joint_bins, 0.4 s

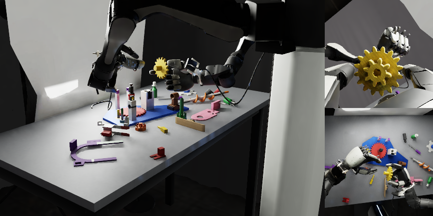R joints -46 -81 47 51 72 -4, 375 45 204, 22 87 43, 88 2 -48, 74, tips -9 -121 81, -8 -21 89, -23 -74 14, -41 -74 7, -58 -73 -5. L joints 49 -58 76 13 -70 -9, 420 116 241, -32 -94 -12, 85 -34 40, 30, tips 13 -99 78, 13 -44 78, 18 -72 14, 35 -73 4, 53 -71 -3. Camera -527 1046 492, 64 -71 -31, -74 -67 0

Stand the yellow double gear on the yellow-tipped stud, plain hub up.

127 129 129 129 134 152 77 128 128 128 128 128 128 128 128 128 128 128 128 128 128 128 121 123 123 127 132 139 98 128 128 128 128 128 128 128 128 128 128 128 128 128 128 128
